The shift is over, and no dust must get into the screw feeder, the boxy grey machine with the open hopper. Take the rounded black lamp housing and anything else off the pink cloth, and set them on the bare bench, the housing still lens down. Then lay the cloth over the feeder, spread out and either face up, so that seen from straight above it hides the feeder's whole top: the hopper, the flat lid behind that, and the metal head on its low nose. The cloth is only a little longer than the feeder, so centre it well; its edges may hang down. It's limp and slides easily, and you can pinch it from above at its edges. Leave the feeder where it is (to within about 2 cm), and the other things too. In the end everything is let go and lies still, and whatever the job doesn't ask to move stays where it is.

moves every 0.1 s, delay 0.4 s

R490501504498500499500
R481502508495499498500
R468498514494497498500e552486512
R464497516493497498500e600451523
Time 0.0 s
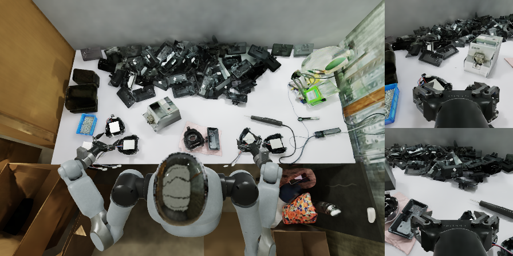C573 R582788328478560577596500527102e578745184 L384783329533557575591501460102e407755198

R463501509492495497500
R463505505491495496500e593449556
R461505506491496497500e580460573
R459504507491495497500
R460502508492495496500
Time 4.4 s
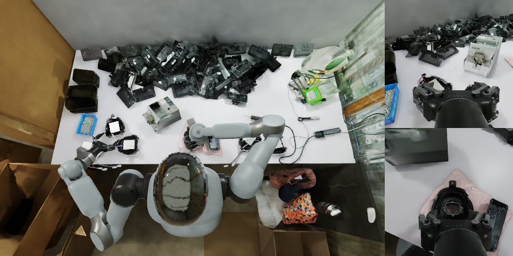C573 R504806330492598519592500540080e601724319 L384783329533557575591501460102e407755198

R500504498500499500460e498496503
R500501499500499500460e498494504
R501501499500500499460
R501501499500500500460
R500501499500500500460
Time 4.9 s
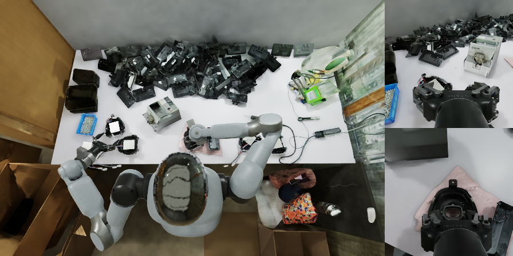C573 R503817332492598518592500540065e599724321 L384783329533557575591501460102e407755198

R500493499
R501485499
R499470500
R497458501e501468509
R496470501e500474508
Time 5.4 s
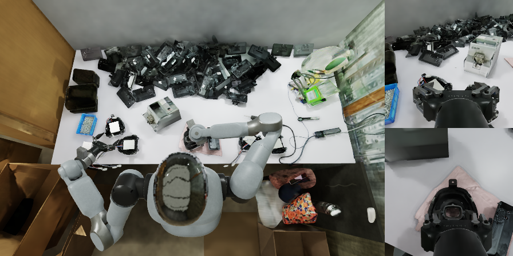C573 R504817332492598518592500540061e598721322 L384783329533557575591501460102e407755198

R498487502
R499498497
R498498498
R498498498
R498498498
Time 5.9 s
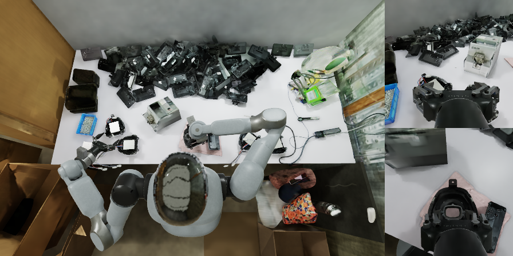C573 R504805333492598518592500540061e599713324 L384783329533557575591501460102e407755198

R499499499
hold
hold
R502490501
R505480503500501500490
R516481513501504500490
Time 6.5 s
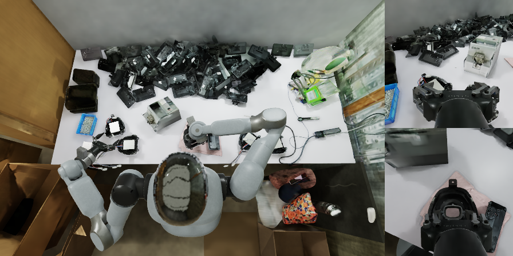C573 R504804332492598518592500540061e599713324 L384783329533557575591501460102e407755198

R526487520501506500490e520475489
R527492518500506500490e519474489
R529494520500506499490
R531497521500507499490
R534498525501508500490
R522499516501505500490
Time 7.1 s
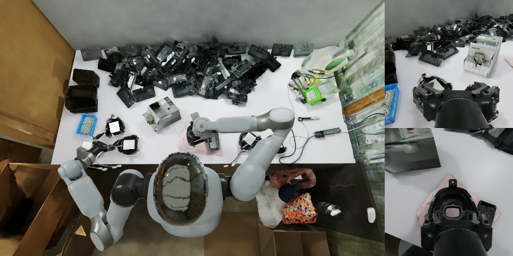C573 R510798336493598518594501535061e605706321 L384783329533557575591501460102e407755198

R522500517500506499490
R528500520500507499490e512489488
R535499526501509500490e515488483
R523500517500505499490
R523501516500505499490
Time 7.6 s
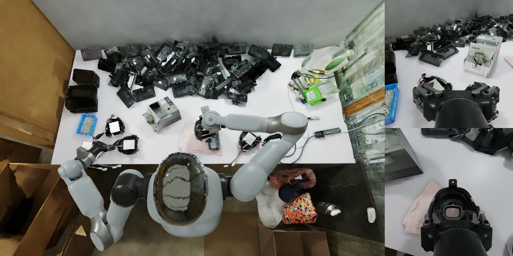C573 R522796344494598519596500527061e614701314 L384783329533557575591501460102e407755198

R528501519500507500490
R536501525501509500490
R536501525501509499490
R536502524500508499490
R536502524500508499490
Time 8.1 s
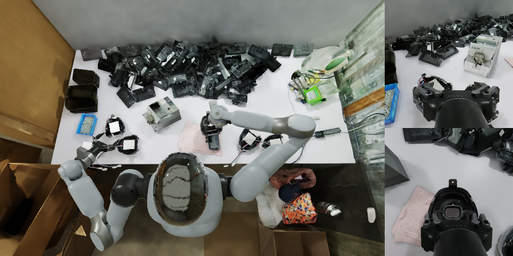C573 R533796351496598519598501518061e619698308 L384783329533557575591501460102e407755198

R524501516500506499490
R523502516500506500490
R529503519500506500490
R538503524500509499490
R534511521500508499490
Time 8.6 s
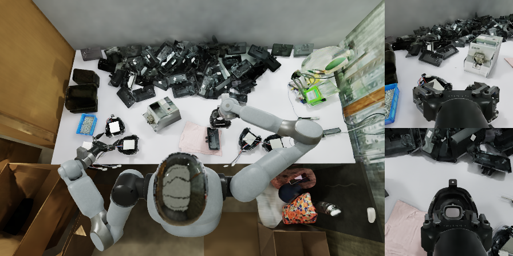C573 R548797362499598520600500505061e624697302 L384783329533557575591501460102e407755198

R530520519500507500490
R523520512500505500490
R515524505500503499490
R508531503e495506507
R505534500e494506509
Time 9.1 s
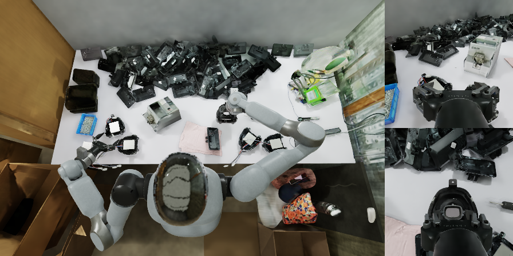C573 R559798370501598520600500496061e625697300 L384783329533557575591501460102e407755198

R506531500
R505523501
R506517501
R505508502500501500517
R505503502500501500517
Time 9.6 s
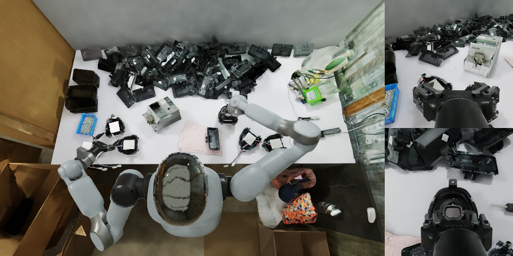C573 R564812373501598520600500492061e624701302 L384783329533557575591501460102e407755198

R505502502500501499515
R505502502500501499506
R505502502
R505502501
R503501501
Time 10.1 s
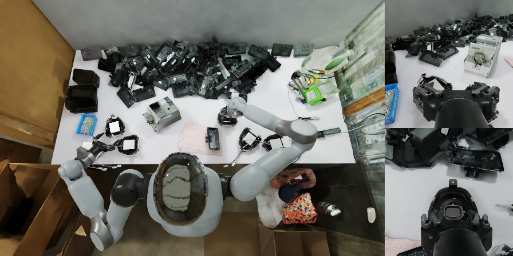C573 R564817373501598520600501492074e623703303 L384783329533557575591501460102e407755198

R502501500
R502493500
R501485500
R498470500
R495458500e505480494
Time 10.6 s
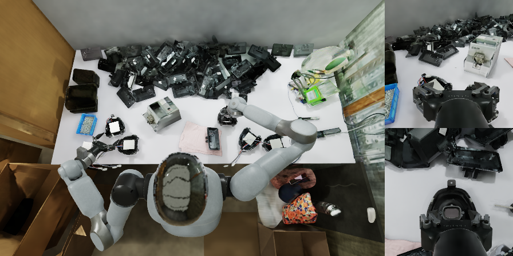C573 R565818373502598520600500492077e623703303 L384783329533557575591501460102e407755198

R495471501e503485496
R497489500
R498500496
R497500497
R497500497
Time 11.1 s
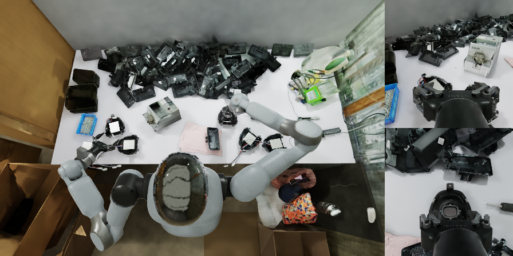C573 R566808374502598519600500490077e624699301 L384783329533557575591501460102e407755198

R497499497
R498499498
hold
hold
hold
R494499492500500498500
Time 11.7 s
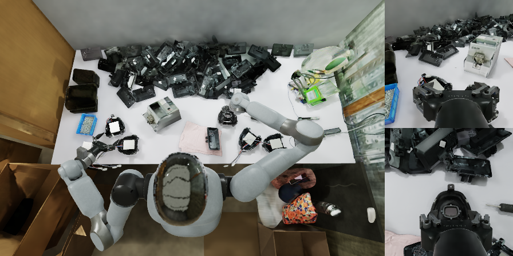C573 R565805374502598520600500491077e625697301 L384783329533557575591501460102e407755198

R488497484500500496500
R479496476501499495500
R476495473502498495500
R478497475501498496500
R479497475500498495500
R478498473501499494500
R475498471501498495500
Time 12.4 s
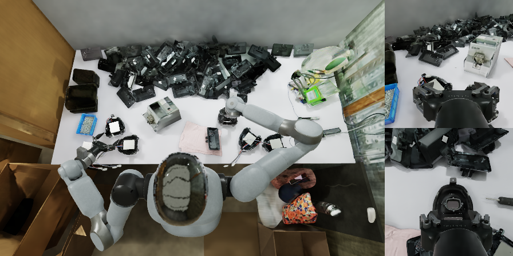C573 R561804367509597521599493490077e623697302 L384783329533557575591501460102e407755198

R475500470500498494490
R475501470501498494490
R475502469501498495493
R477503469500498494488e469497531
R476504470501498494490e460494535
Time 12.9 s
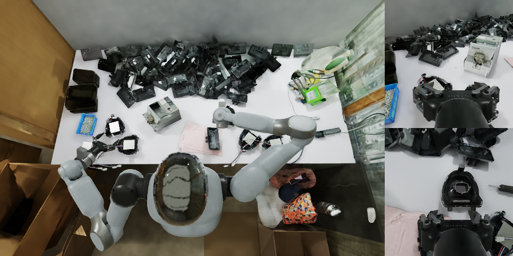C573 R552802354518595524598483491076e618697309 L384783329533557575591501460102e407755198

R478503473501498493493
R478504472501498493485
R476507472501498494486
R479507473500498495490
R488503486501498496500e457483518
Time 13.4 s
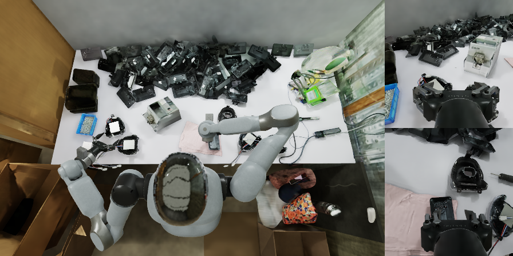C573 R541803339529592526596473492059e603697323 L384783329533557575591501460102e407755198

R490502490501499497485e464489513
R490502490501499497485
R490503490501499497490
R492504492
R493504494501501498500
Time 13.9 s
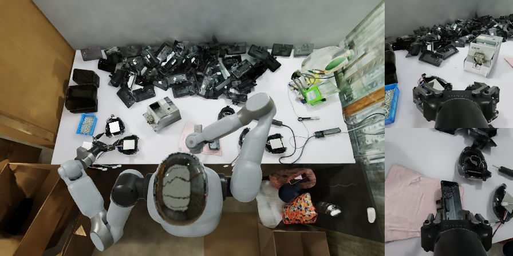C573 R532806326536589527593464493043e579694335 L384783329533557575591501460102e407755198

R495503496
R495503498501500498500
R496502498
R495502498
R495502499501501499500
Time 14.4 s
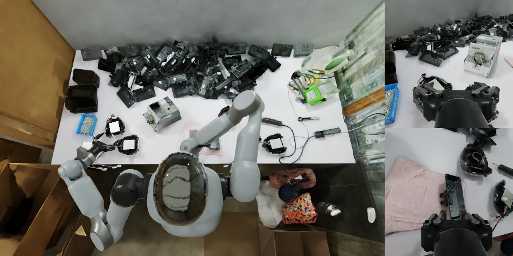C573 R529806321539587529592461494031e568694338 L384783329533557575591501460102e407755198

R496502499
R498501502
R499501503
R499501503
R499501503
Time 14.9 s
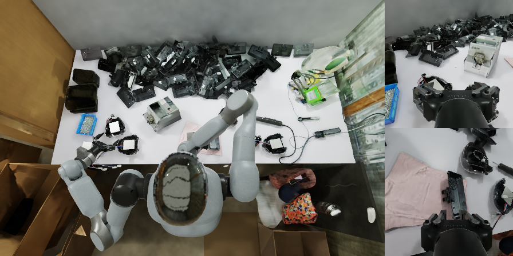C573 R527807318541586529591459494031e561694339 L384783329533557575591501460102e407755198

R499501502
hold
hold
hold
hold
hold
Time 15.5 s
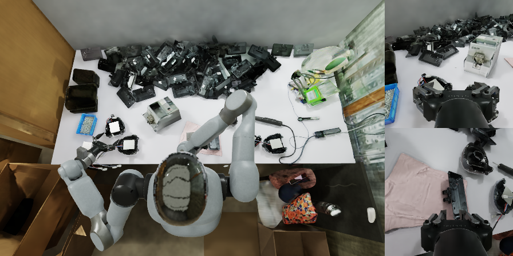C573 R526807319542586529591458493031e559694339 L384783329533557575591501460102e407755198

R503504502500497499500
R505508503499494499500
R507513504498491499500
R509516505498490498500e510513499
R509515504498494498500e511515499
R507513502
R504510504
R505510504
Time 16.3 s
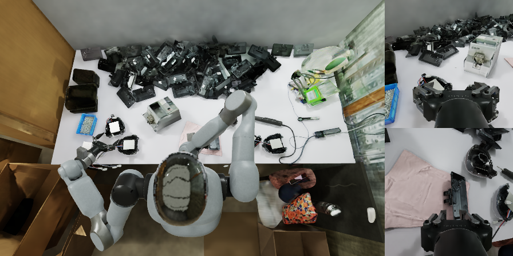C573 R528811321540586533590457503031e560695339 L384783329533557575591501460102e407755198

R503506503500499500469
R501502501500499500469
R499500500500500501480
hold
hold
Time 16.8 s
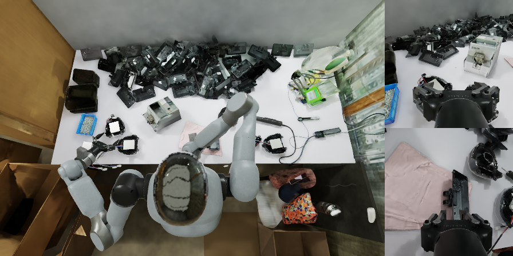C573 R531817322540586533590456506026e563699339 L384783329533557575591501460102e407755198

hold
R499493500
R500485500
R500473499
R500465499
R499476499
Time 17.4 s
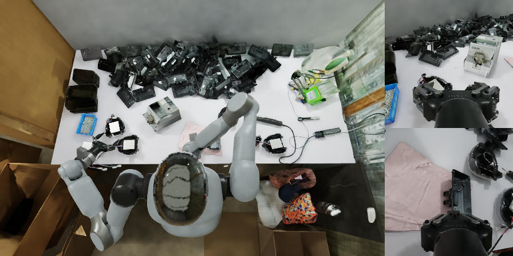C573 R531817322540586533590456506002e563698339 L384783329533557575591501460102e407755198

R499491499
R500498498
R501499499
hold
hold
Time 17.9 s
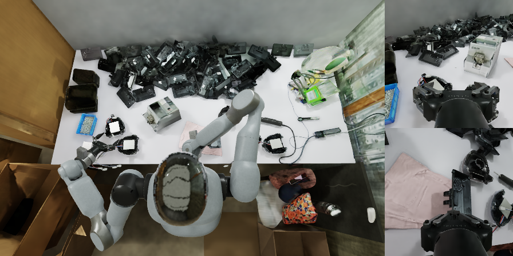C573 R531806323539586533590457506002e566691338 L384783329533557575591501460102e407755198

R495498509 L510502499497499501500
R490496518 L520504499494497502500
R485496532501502501499 L531505498492497502500
R484497537501503502499 L535506498491497503500e498490490
R486497537502503502499 L534505499491497503500e462444476
R489499537502503501499 L536505498491498503493
R490500538501503501499e506508499 L536512492488498504493
R490500541501503501499e507510499 L541514490487497503494e431408524
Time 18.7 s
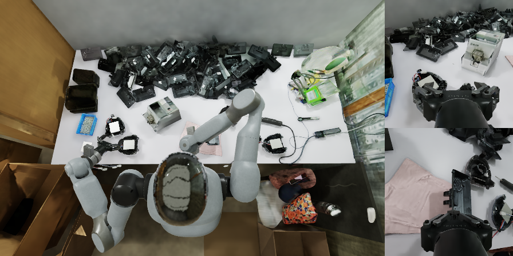C573 R527805329539586532590457507002e567690338 L391786329527565571594499465102e406751196

R494502526501503501499 L528509493492499502500e458443524
R497504526 L526507495493500502489
R497506532500502501499 L528508497491497503489
R498506540500503501499 L539509496490498503493e460474560
R499504527e505510499 L525506495493499502500e475481542
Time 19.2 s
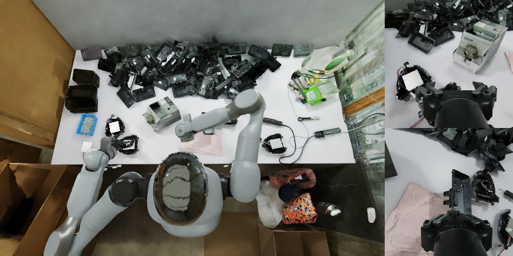C573 R522804346539587531591458504002e569691338 L407789329520577561596498472095e379714196

R500506524e505514499 L524506496494499502484
R499511527500502501499 L528509498491496503484
R501513534501503502499 L538509498490497502488e477488590
R501516523 L536509499491498503478e486479600
R501520510 L535511497490497503481
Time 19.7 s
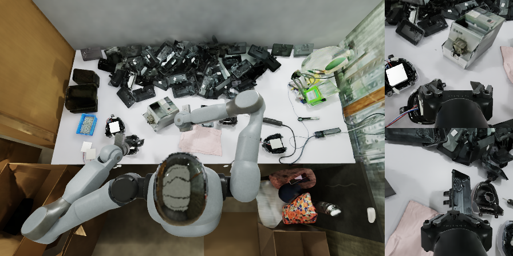C573 R520806359539587530591459503002e569694338 L420793328513585550598498478082e363702218

R501521502e499521499 L529509498492498503487
R502516502e501519499 L527510500492498503478
R501512501 L529512499491496503480
R501508503 L524509502493497503487e528488567
R501504503500501500525 L510504503497499502500e515492531
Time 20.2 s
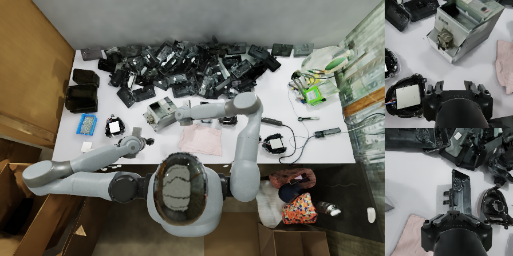C573 R519813368537588530592461501002e569699338 L437798326507593535599498486052e356696262

R501502503500500500525 L499501504
R501502503501500499520 L498501500
R501502502501501500506
R501501502
R501501502
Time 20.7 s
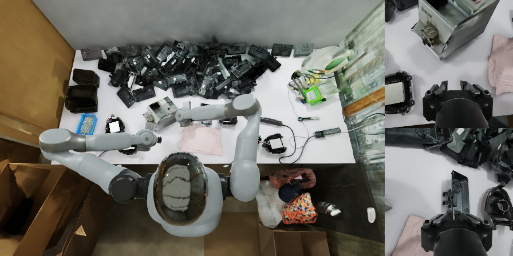C573 R519817368537588530592461501013e569704337 L448802326503597524599500490032e364690292

R501501502
R497494498
R494487496
R492482495
R492483496
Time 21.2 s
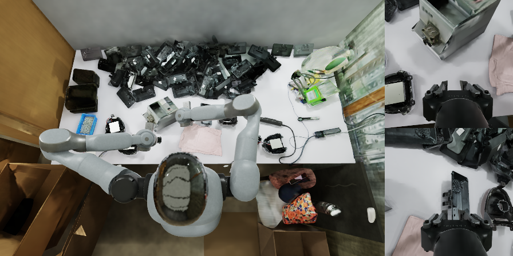C573 R519817368538588530592460500026e569704338 L448802326502597524600500490032e364690292

R494486496
R496489496
R496491497
R497492497
R497492497
